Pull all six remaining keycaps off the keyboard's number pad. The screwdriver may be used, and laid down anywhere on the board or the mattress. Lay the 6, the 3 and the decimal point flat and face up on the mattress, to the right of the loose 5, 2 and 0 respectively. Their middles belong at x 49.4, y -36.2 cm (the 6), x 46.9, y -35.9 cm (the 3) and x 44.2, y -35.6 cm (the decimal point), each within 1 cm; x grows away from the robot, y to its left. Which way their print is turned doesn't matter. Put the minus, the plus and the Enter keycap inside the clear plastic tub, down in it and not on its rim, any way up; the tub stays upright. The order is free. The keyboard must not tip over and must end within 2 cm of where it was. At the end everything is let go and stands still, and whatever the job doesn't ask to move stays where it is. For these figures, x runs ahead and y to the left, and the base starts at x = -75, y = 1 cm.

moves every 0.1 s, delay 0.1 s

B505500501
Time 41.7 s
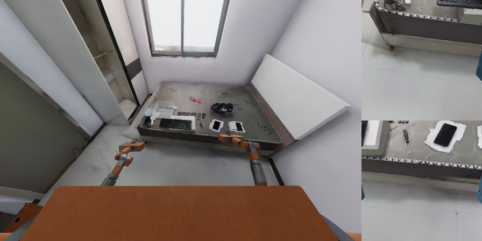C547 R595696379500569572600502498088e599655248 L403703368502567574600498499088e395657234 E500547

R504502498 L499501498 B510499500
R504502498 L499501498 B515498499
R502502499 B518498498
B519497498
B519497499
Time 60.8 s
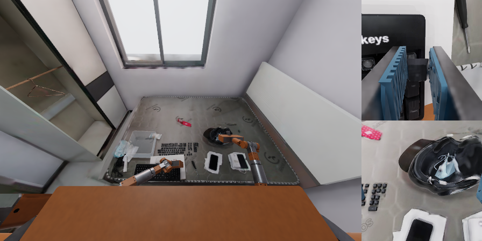C547 R600695383500569572600502498088e603654252 L495749333534592517594466495016e420651266 E500547

L501485498
L500486497
L501490498
L501496499
hold
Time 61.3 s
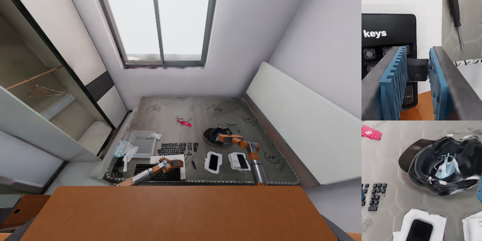C547 R600695383500569572600502498088e603654252 L495743332534592517594466495016e418652264 E500547

hold
hold
hold
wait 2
L494501505501500501490e500500501
L480503518502500503490e497499505
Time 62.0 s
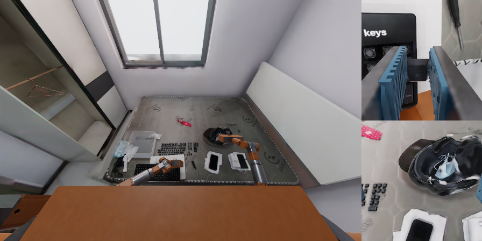C547 R600695383500569572600502498088e603654252 L495743332534592518594466495016e417652264 E500547

L460505535504500505490e493497512
L441505550505501507490e488495517
L426504557506501508490e486493520
L414500564507500509490e484491523
L408496562506500510490e484489525
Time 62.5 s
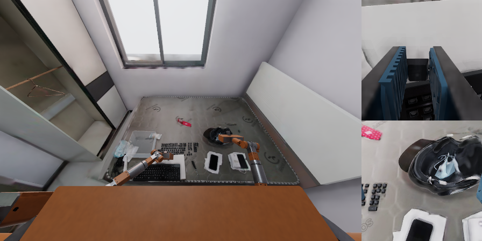C547 R600695383500569572600502498088e603654252 L466746354523594525597478491016e412650271 E500547

L405492558505500509490e483488525
L406487552505500508490e483487524
L409484545505500507490e483487523
L419484537504500506490e485486521
L430484529503500505490e487487519
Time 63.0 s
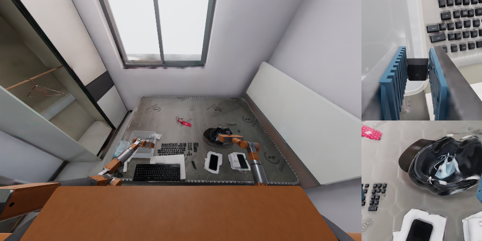C547 R600695383500569572600502498088e603654252 L417741382509594533599495488016e404644283 E500547

L446486521503500503490e489489515
L461489515502500502490e492492511
L477494508e496495507
L492497504e498498502
L499499501
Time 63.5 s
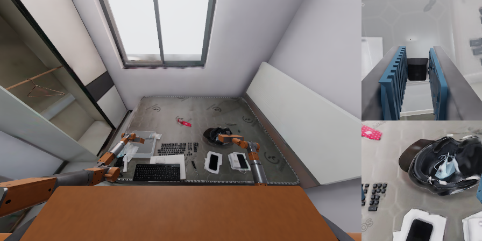C547 R600695383500569572600502498088e603654252 L394735390505593537599500488016e399638290 E500547

hold
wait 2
L499505502
L498511504
L498513504499499500490
L499512506
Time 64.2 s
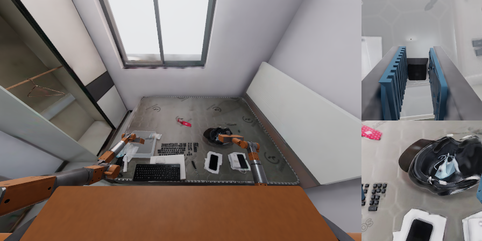C547 R600695383500569572600502498088e603654252 L393739391504593536599500488016e399636294 E500547

L499512506499499500490
L498511506
L498510505499500501490
L498507507498500501490
L498514505
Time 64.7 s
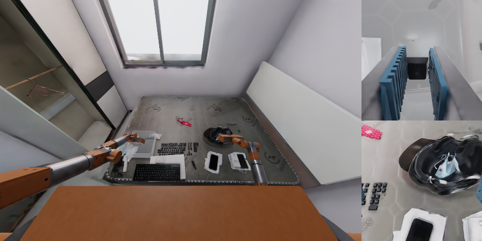C547 R598693383500569572600502499088e602654252 L391742392503594535599500490016e400623306 E500547

L498515505499499500490
R500498500 L498515505
R500494500 L498514506
R500493500 L499515505499499500490
R501493499 L499513505
